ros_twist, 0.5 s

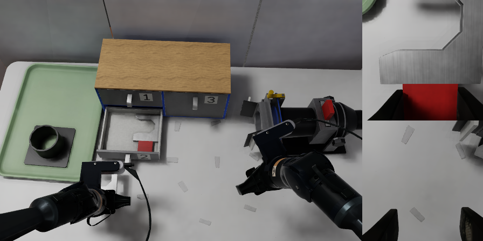R 245 -177 174, 30 16 -94, 46 -89 0, 49. L 197 198 60, 24 2 -97, 6 -100 -1, 40. Camera -17 -7 956, 44 1 -90, 3 -100 0

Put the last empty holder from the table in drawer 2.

right_twist: {linear: {x: 0.000, y: 0.000, z: -0.001}, angular: {x: 0.00, y: 0.00, z: 0.00}}
right_gripper: {position: 0.049}
left_twist: {linear: {x: 0.225, y: -0.018, z: 0.037}, angular: {x: -0.01, y: 0.07, z: -0.14}}
left_gripper: {position: 0.000}
